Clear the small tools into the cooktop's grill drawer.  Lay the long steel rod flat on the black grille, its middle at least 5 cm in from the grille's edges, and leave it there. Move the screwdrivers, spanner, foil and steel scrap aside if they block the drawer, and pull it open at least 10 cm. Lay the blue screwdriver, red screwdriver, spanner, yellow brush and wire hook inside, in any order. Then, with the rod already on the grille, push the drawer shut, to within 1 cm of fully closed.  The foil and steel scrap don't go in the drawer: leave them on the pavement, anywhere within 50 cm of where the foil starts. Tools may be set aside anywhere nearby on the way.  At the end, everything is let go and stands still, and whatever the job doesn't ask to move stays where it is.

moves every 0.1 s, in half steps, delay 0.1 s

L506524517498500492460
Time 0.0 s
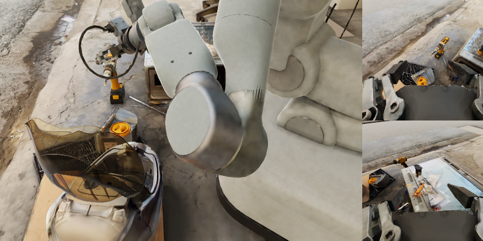C541 R546602540422556529534500594102e669555455 L443604447441558556569502572101e511567319

L509546534495500484460
L513568553492502479460e449546559
L512580563490502476460e437544570
L512588567489502474462
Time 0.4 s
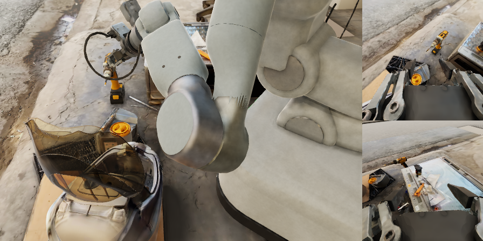C541 R546602540422556529534500594102e669555455 L445615454449568553570496572054e507573327

L512586567491502473475
L513588564488502472490e419512574
L510588564487502475500e421508578
L510586567487502475500
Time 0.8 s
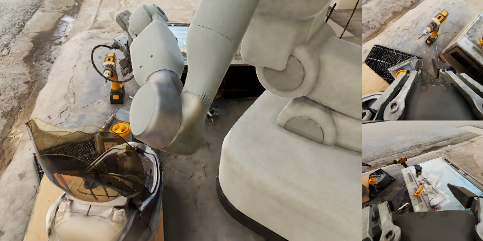C541 R546602540422556529534500594102e669555455 L450632468466580549569486571024e494580342

L510590564489502474500
L509588562489500474500e444502585
L511592561488500472500e441494589
L506588561487502475500
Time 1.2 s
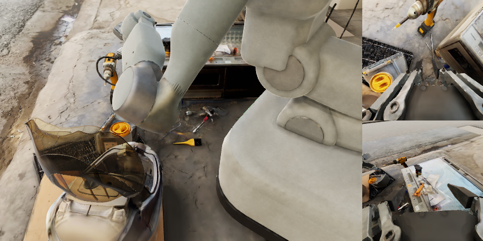C541 R546602540422556529534500594102e669555455 L454650481484589543566477572024e483581359

L506588557486502473500
L506576545487502470500e432458592
L497562534485502472500
L490574534487500482500
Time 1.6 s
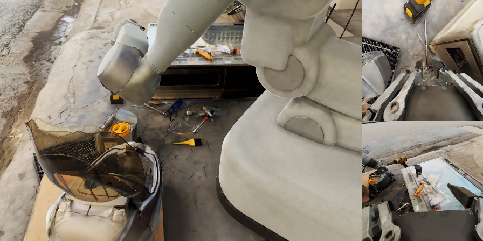C541 R546602540422556529534500594102e669555455 L458665493505593537561468572024e473578378

L498590543492500491500
L511594531493500492500e505496586
L508584516492500491500e503492580
L495560508492500495500
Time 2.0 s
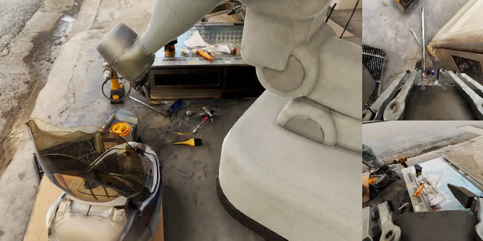C541 R546602540422556529534500594102e669555455 L461681502514593533559465573024e469574395

L494544501493498497500
L495524499
L495510496e493490511
Le491490505
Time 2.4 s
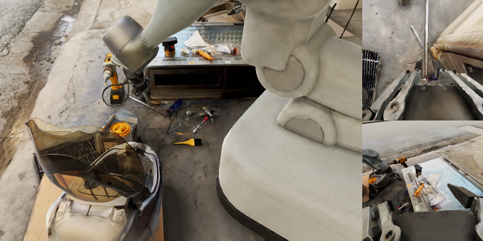C541 R546602540422556529534500594102e669555455 L461688503517594530557466575024e470574403

L495500499
L496500498
hold
hold
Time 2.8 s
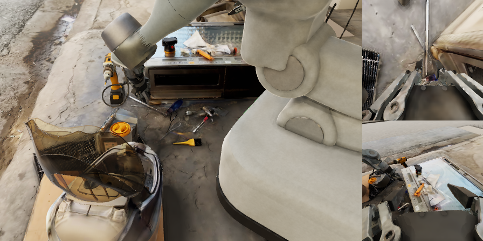C541 R546602540422556529534500594102e669555455 L460688503516594530558466575024e470573404

hold
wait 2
L505520509
L508542516
L511548514
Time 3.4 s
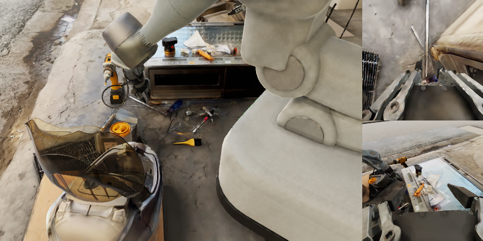C541 R546602540422556529534500594102e669555455 L461690505516594531558466574024e471573406

L507544503e514494543
L501530497e502490531
L493518497
L496510500500500500486
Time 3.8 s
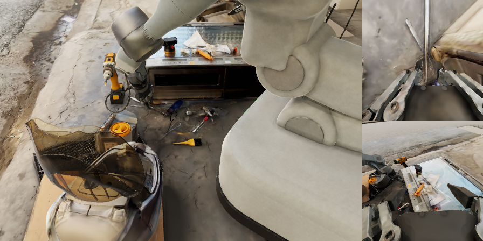C541 R546602540422556529534500594102e669555455 L462697506517594530557466575024e473573413

L501510502500500500486
L500508500498500501490
L504506500e499494510
L504504500500500500489e497494507
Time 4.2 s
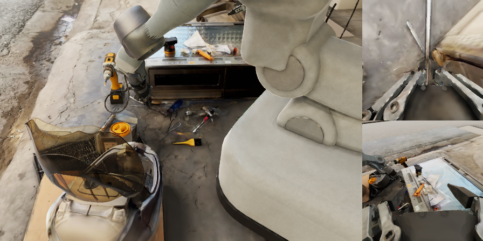C541 R546602540422556529534500594102e669555455 L462698507516594531557466575010e474572415

L501502497500502500489
L502500499500502500493
L499502498500500500493
L499500498500500500493
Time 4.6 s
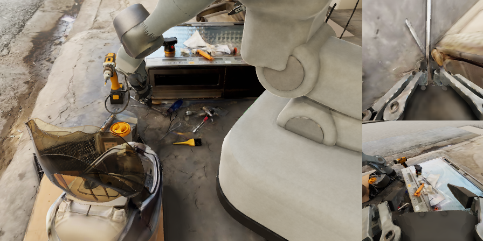C541 R546602540422556529534500594102e669555455 L462698507517594531557466574007e474572415

L499488498
L499476498
L499460503
L504448507
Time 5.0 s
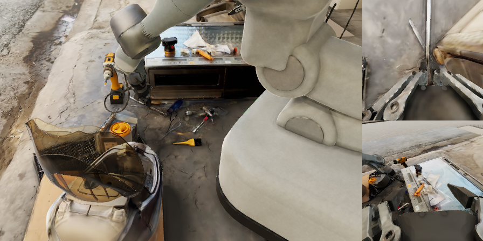C541 R546602540422556529534500594102e669555455 L462696505516594529557467575007e471571413

L506456506e467472480
L507466508e472470491
L503484501
L502496499
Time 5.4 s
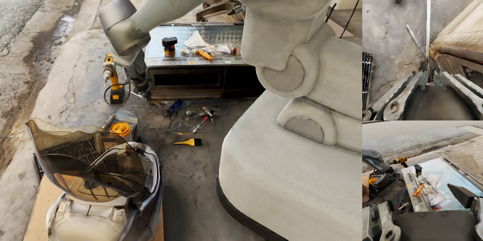C541 R546602540422556529534500594102e669555455 L462688506516594530557466575007e466567409

hold
hold
hold
R492520479498496492460 L502474480498496501493
R486540457497492483460 L500450461497494502493
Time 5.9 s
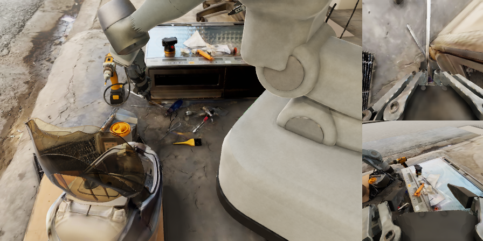C541 R546604539424558528534499594092e669554457 L462688503515594529556467576007e464565405

R475558431494488478460 L499422444498492501493
R468568416493484474460e515490575 L506406440498490501493
R465570411492482472468e508498595 L501410427498492501493e458446406
R466572408491482473481 L494416424498492501493e465444411
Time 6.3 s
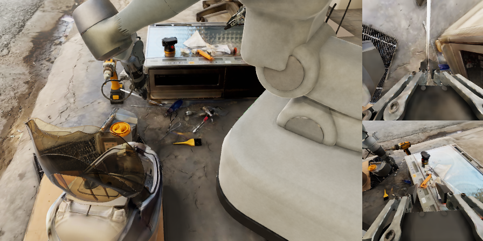C541 R542617525435573519525497597036e670551474 L460672489512595527550470581007e457559388

R465570411492484475494 L475440408492486502493
R474578406493480469500e434438782 L469458402490482503493
R478584413493478465500e382474750 L458474402491482505493
R478582429495478464500 L450482402493482504493
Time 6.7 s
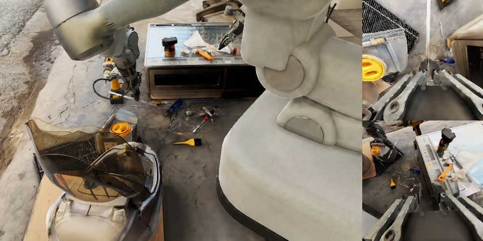C541 R536630510446584509517500599030e664546510 L454664471507597522542477588007e453551373

R477576451495492473500e362534627 L442488404492482502493
R482578462496506474500e384558574 L436492405492482502493
R485574474496522481500e416578523 L426494411493484504493e511486444
R479558480498530492500 L418494414493484504493e512488451
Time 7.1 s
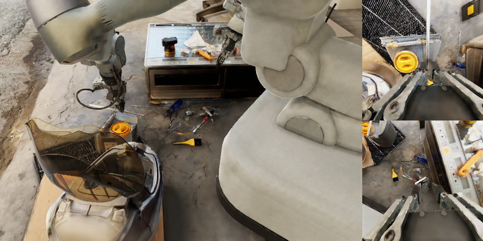C541 R532646499463593506520502598030e642555531 L440662449502599517530484594007e454545359

R487554487497536495500 L412498420492484502493
R491556485494536494500e466562471 L404500422492484502493
R494558490494538494500e462552479 L397498426493484504493
R489556497497536495500 L396496427493484504493
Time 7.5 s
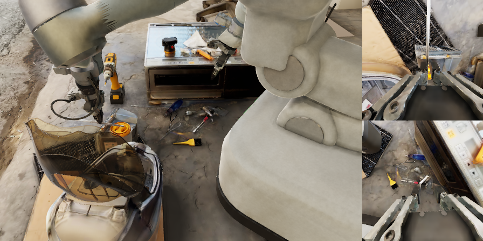C541 R530655497468594512542503591030e635568526 L425662435499599512522489597007e456543353

R491556496497536495500 L404522434493484504493
R493556500496538493500 L411546441495486503493
R496556500496538493500 L450586463497492502493
R495554503497538495500e472542461 L477612477
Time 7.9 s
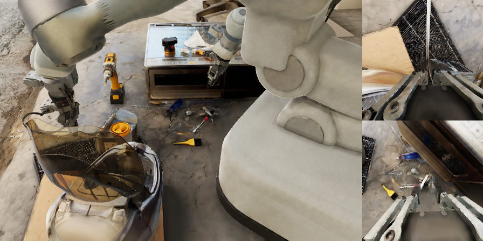C541 R528666497475595517565503576030e629578518 L407668424495600509513492599007e455544355

R496554500496538493500e473540458 L500616488
R495554503496536493500 L497600488
R492552502497538495500 L493576488
R498554504496538493500 L496560489
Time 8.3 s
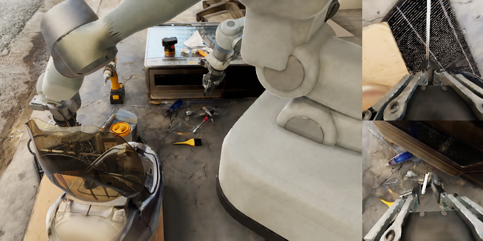C541 R526676497484597520583503556030e623586509 L406688423495600508513492599007e456554365

R496548500494534494500 L497538490
R498542504497530495500 L499524491
R498530504500520496500 L500512496499500498517
R498520504499514498500 L501506497499500498517e493492511
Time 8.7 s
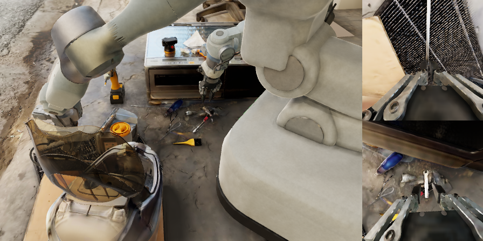C541 R525685496492598520594500535030e618592502 L405695422496600508512493599009e457558371

R498510504500508500500 L501502497500500500514e492488507
R498504501 L496500498498502501505
hold
hold
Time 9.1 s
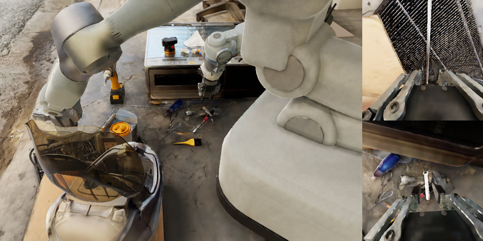C541 R525686497493598520595500532030e616593500 L405695422496600507512493599023e457557372

hold
hold
R500526504500494500500 L502470499
R500552507500490500500 L502440499
R503554510501492497500 L500406504
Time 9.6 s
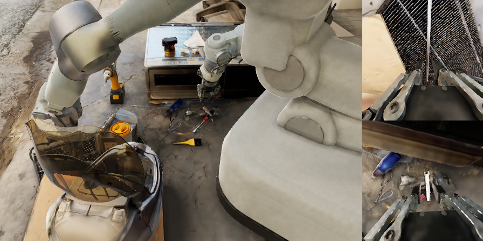C541 R524690497492598519594501534030e616593500 L406692421496600506512494599023e456555369

R502542508 L505390513
R499524505 L519386519
R500516504 L532388523
R499508503500500500486 L563420535518498499540
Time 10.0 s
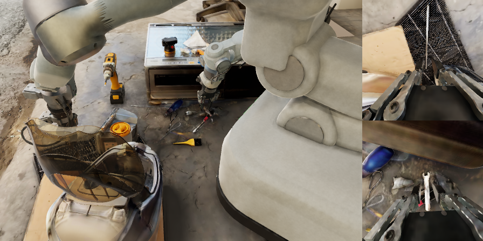C541 R525697499492598520593500536030e614594500 L407672420496600506511495599023e455544356

R498504501500500500486 L583446546530494496540
R497500499500500500474 L609476537529492494540
R497500499500500500481 L616486542529492494536
R498488501500500500488 L623492545528494492525
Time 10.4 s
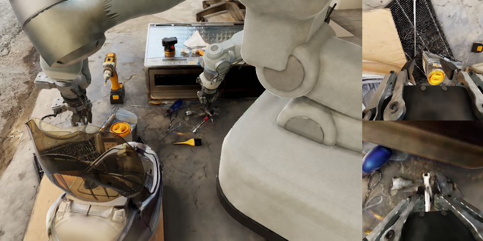C541 R525698499493598519593500536013e614594500 L422662428496597524505476597070e459537343

R498476501500500500488 L619492538526492493513
R499460498500500500488 L605492535525494495500
R500452496 L595494530520496495500
R499460494e514498492 L567496518514496496500e519508477
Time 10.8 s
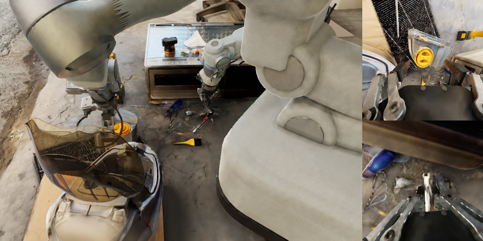C541 R525692499493598520593499536013e615593501 L442660436497591541499459591089e464536335

R497472495e513500490 L551498511510498497500e518508483
R501488495 L522498505506498499500
R498494497 L509498504
hold
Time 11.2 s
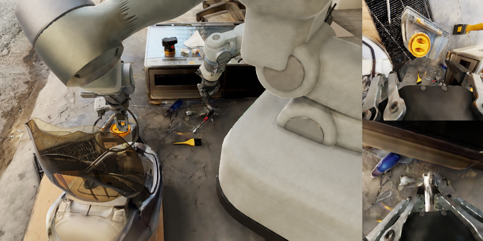C541 R524688498493598520593500536013e617593500 L451660438498588547497453588089e466537332

hold
R511492496499488503490
R522484494500478504490
R552482490503470505490
R569482479503464505490
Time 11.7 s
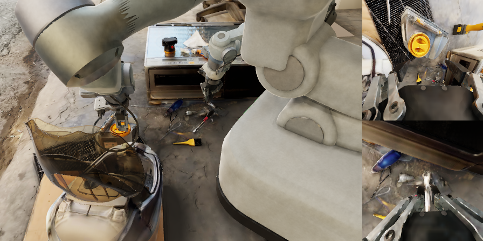C541 R528685498487597520588502547013e623589504 L451660438498588547496453588089e466537332

R564490478502462503490
R539496484503462505490
R527498491504462507490e538462528
R533502489503460505490e535460528
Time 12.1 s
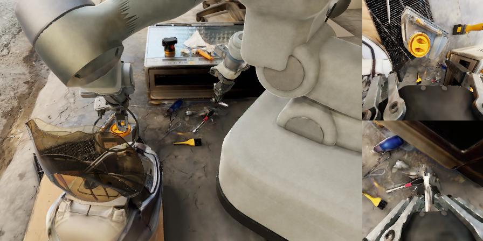C541 R537684495478596518572504570013e633580512 L451660438498588547496453588089e466537332

R543504486502462503490
R548504487502462503490
R550504486502462503490 L522500517496498500460
R551504488503462505490 L543502537493496500460
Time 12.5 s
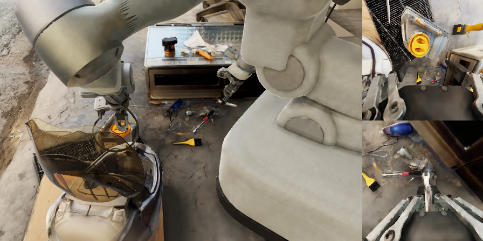C541 R544684494470595513553505585013e639572518 L451660438497589546496454589084e466538333

R550504486503462505490 L578500568491498496466
R552504485504462502490 L586500574489496497485
R550504486502462503490 L592496583489496497495
R550504486503462505490 L593500577488496496500e495574573
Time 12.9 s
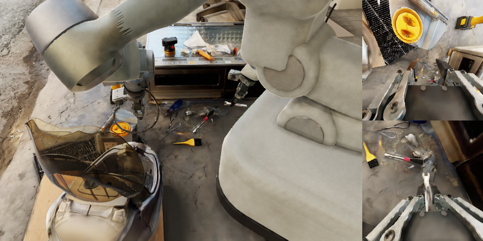C541 R553685491464593506527504596013e643562524 L464660450495592538492461592046e463546342

R547506493505464504490e515462517 L591504578488496496500e501580583
R543506490502464503490e513466513 L588510578488492496500
R536506495502464503490 L583522576488494496500
R529506499505462504490 L576534573488494496500
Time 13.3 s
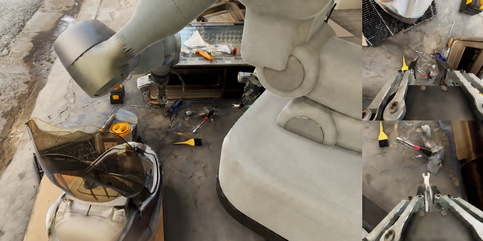C541 R561685489459591497496502600013e645555528 L484662467497596529486471595045e464562362

R533528497504476502490 L568550567489494493500
R540548497501492502490 L564558564489494490500e541566587
R530556496 L556572555488492491500e553566580
R517554497 L557576559489492490500
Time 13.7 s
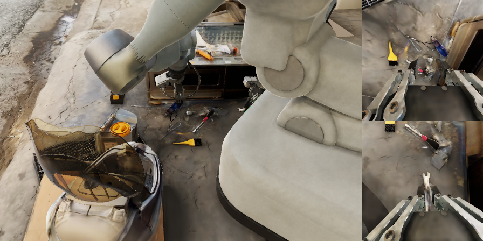C541 R566691488457590493486500599013e645554529 L496671479500597523481478596045e468573379

R503536501 L546568549490492492500
R502522503 L536560541490494492500
R499510503502498499514 L525544530494494494500
R498504501500498500513 L515530521495496496500e531520528
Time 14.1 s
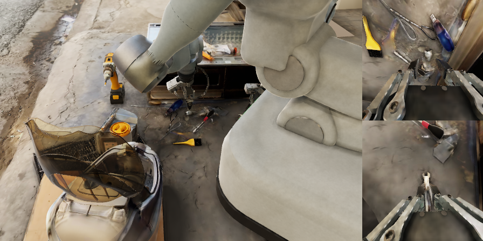C541 R567698488458590494485500599013e644558527 L506683489506598517476484596045e477582393

R500500500500500500511 L507516508
L505506504
hold
hold
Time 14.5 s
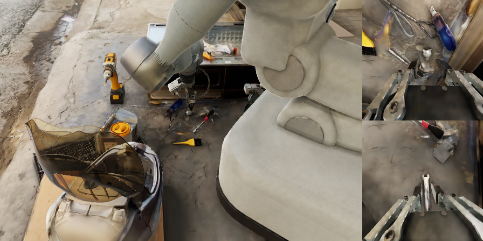C541 R567698488458590494485500599024e644558527 L507686491507599516474486596045e480584396

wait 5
L499528505500502500500
L497554511500504500500
L496558505
L497546499
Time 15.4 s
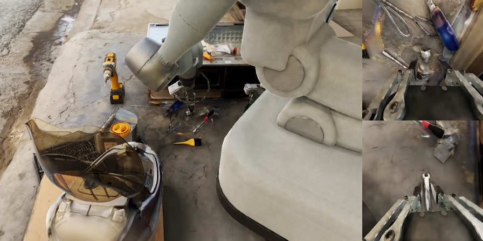C541 R567698488458590494485500599024e644558527 L507692493507598516476486596045e483585399

L500528500
L502518499
L500510500501500502483
L501506497501502502483
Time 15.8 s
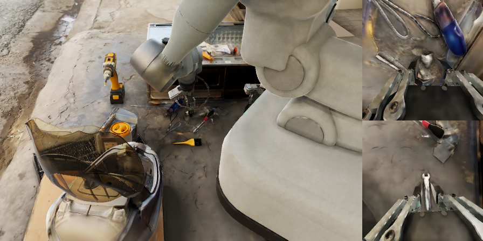C541 R567698488458590494485500599024e644558527 L507697494507599516476486596043e485586401

L502502499500502500460
L502502499500500500468
L499500498500500500481
L500500500500500500483
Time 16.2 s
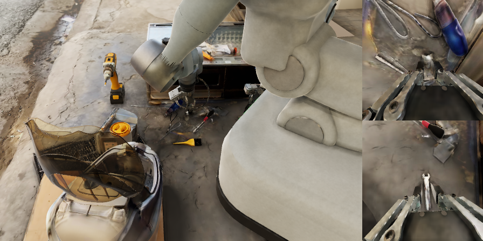C541 R567698488458590494485500599024e644558527 L507697494507598516477486596018e485586400

L500500500500500500483
L500500500500500500483
L500488500
L500476500
L497458499
L498444497
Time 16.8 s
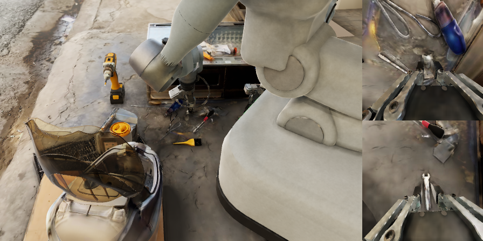C541 R567698488458590494485500599024e644558527 L507694493507599515477487596018e484586400

L500452500
L500462504
L499480503
L497492502
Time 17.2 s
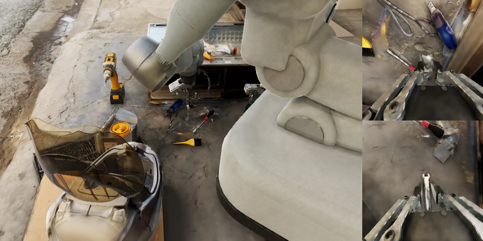C541 R567698488458590494485500599024e644558527 L507687492507599516477486596018e481584397

hold
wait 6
R496470500 L473492498
R493440500 L449484493498502501490
R466422497500496500509 L413486491498504501490
